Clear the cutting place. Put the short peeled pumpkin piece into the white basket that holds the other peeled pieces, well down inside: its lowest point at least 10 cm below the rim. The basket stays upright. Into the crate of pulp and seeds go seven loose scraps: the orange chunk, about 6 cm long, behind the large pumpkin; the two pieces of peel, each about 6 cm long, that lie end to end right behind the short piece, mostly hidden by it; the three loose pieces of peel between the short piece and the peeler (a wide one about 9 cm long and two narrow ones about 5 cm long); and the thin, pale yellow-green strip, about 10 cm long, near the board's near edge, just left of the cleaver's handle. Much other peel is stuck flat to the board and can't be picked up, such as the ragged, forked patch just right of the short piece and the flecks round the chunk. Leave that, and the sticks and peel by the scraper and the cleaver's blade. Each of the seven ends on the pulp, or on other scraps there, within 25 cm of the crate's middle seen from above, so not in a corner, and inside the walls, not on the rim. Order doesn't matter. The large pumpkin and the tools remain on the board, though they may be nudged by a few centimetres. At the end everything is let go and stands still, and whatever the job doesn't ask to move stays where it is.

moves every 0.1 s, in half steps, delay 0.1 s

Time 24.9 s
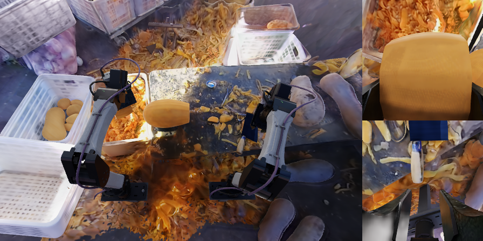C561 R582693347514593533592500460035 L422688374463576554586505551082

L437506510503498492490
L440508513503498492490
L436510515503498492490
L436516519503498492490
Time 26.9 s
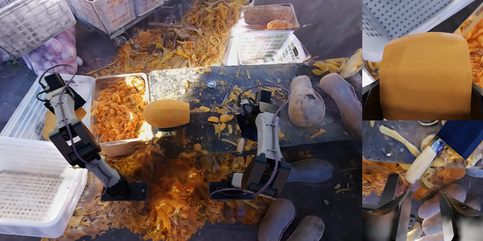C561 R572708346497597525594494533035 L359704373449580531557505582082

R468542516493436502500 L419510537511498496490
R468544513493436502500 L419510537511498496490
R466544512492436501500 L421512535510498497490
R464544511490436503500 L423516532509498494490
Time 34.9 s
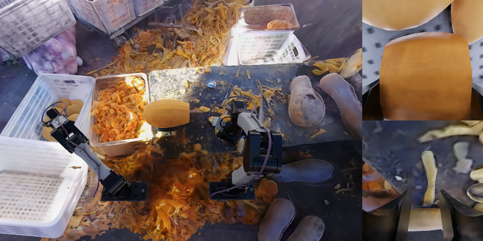C561 R561735348484599504542503591035 L320787378461591510528501596082

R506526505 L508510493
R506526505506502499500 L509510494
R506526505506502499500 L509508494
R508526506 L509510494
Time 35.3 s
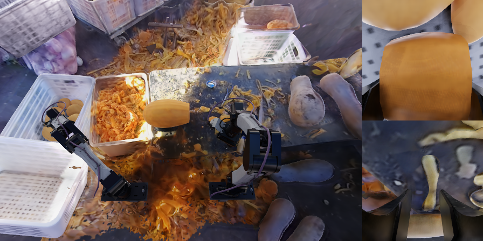C561 R560738347484599504542503591035 L320787378461591510528501596082

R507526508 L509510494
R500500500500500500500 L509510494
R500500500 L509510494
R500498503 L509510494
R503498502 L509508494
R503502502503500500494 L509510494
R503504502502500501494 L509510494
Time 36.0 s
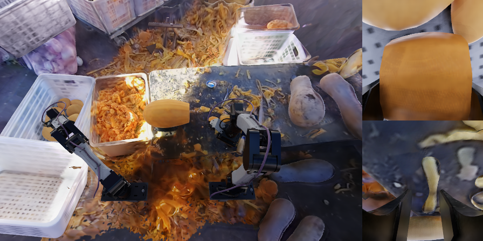C561 R561738347484599504542503591033 L320787378461591510528501596082

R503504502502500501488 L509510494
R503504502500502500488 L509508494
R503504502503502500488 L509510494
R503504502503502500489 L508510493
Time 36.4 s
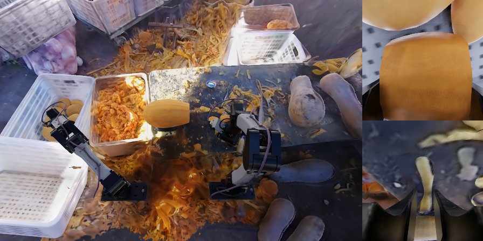C561 R561738347484599504542503591019 L320787378461591510528501596082

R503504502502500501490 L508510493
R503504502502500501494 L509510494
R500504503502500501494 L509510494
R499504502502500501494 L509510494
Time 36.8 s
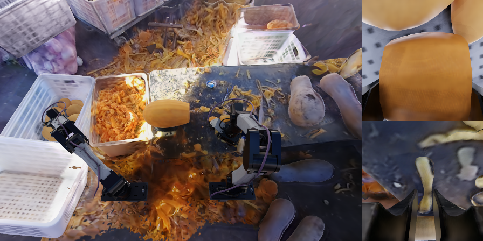C561 R561738347484599504542503591019 L320787378461591510528501596082

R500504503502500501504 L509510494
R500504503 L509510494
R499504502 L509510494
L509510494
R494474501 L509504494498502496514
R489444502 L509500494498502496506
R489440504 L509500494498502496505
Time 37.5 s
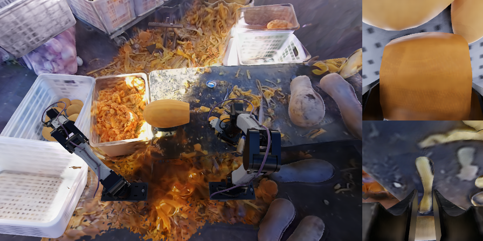C561 R561738347484599504542503591019 L322788379465593513529498596086

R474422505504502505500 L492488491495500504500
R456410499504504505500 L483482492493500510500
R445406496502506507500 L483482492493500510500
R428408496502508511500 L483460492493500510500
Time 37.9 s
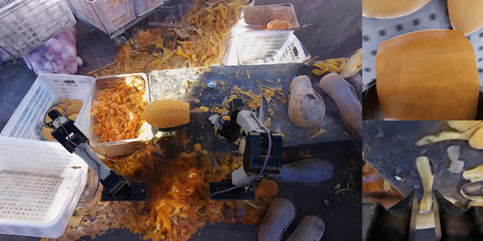C561 R557728351483598508541500591019 L323789379466593513529497596087

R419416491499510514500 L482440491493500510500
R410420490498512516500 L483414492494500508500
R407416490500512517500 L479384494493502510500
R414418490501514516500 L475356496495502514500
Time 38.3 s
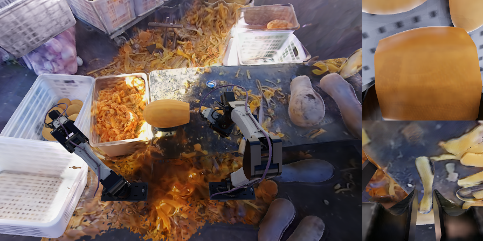C561 R544720353479597509542501591019 L325788378468594513528496596087

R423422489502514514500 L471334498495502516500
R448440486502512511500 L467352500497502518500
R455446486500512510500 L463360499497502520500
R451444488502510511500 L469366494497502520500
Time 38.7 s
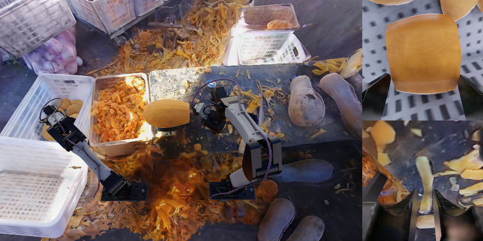C561 R536714353475596511546502589019 L324775380468593515528494596087

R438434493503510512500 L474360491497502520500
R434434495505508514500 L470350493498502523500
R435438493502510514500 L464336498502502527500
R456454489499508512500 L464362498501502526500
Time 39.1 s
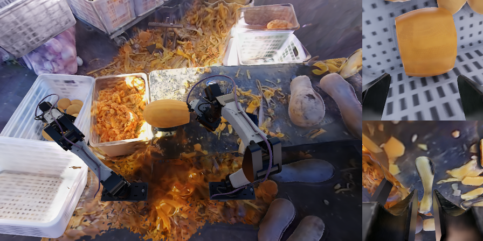C561 R527707354471595515548501588019 L325764379467593516528494596087

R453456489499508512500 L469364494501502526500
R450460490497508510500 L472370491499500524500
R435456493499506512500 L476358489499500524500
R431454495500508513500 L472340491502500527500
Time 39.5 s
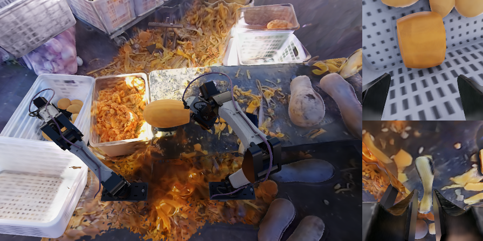C561 R520703355468593516549502587019 L325754380464591518528492596087

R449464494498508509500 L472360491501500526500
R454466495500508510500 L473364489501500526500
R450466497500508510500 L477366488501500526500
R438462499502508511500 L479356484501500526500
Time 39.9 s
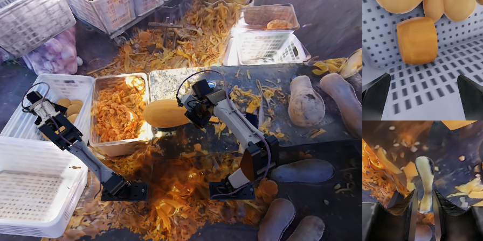C561 R514701354466592516551504586019 L324743381460589522529490595087

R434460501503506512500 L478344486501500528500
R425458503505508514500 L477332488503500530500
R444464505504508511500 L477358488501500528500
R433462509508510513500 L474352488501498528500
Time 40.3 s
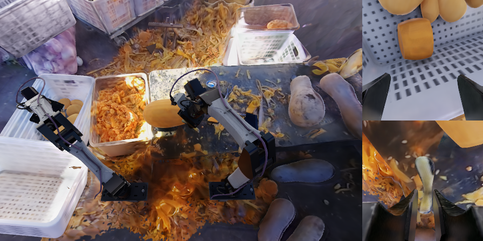C561 R505699353463591516551506586019 L324732380457587524529488595087

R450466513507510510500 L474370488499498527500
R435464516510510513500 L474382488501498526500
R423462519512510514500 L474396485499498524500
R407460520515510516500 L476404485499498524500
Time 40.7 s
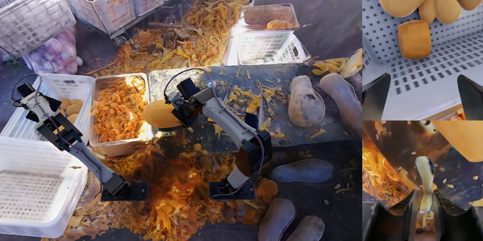C561 R497697353460590516553508584019 L324728381457587525529488595087

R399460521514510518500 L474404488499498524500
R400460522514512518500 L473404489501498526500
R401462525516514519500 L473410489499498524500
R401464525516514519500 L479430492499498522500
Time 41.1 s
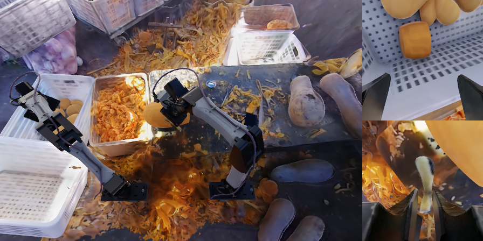C561 R484696354456588519554509584019 L322720380452584525530488595087

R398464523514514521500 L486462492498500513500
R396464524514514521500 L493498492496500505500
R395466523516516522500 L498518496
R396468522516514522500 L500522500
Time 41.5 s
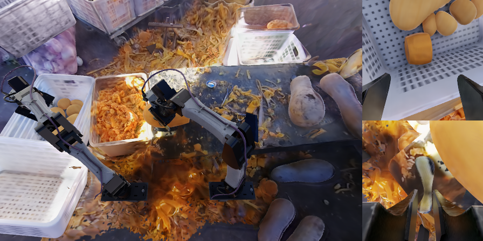C561 R470696355452585522556510582019 L320713379446580525530491595087

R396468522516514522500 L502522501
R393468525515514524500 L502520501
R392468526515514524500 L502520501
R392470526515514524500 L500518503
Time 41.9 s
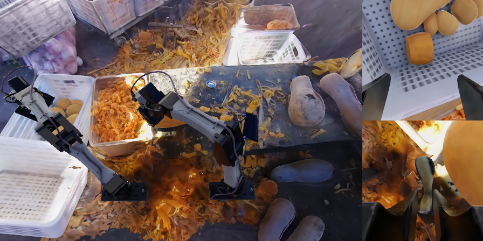C561 R457698356449582526558511581019 L320714379447581525530491595087

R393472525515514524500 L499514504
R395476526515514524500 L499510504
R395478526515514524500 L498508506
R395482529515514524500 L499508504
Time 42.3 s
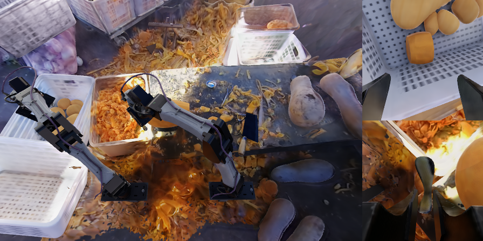C561 R444701358446578530560512579019 L320714379447581525530491595087

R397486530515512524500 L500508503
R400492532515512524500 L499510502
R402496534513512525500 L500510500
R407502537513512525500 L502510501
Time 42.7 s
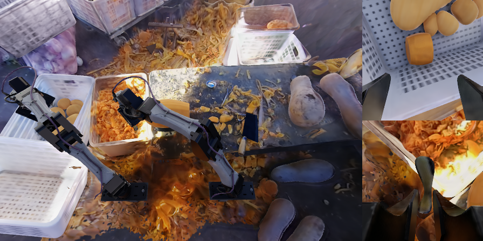C561 R432706362443575534562512577019 L320714379446581525530491595087

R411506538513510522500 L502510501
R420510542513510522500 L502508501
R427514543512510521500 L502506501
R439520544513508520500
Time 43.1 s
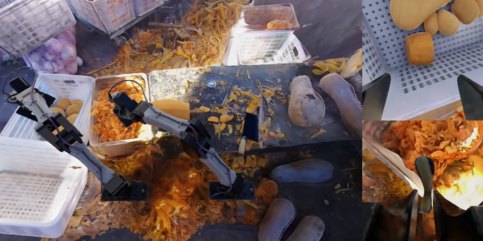C561 R424716366441573536564514576019 L320715379447581524530491595087

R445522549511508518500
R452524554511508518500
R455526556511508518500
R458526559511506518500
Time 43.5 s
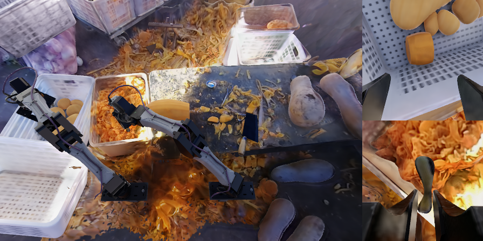C561 R419728370441572537564514576019 L320715379447581524530491595087

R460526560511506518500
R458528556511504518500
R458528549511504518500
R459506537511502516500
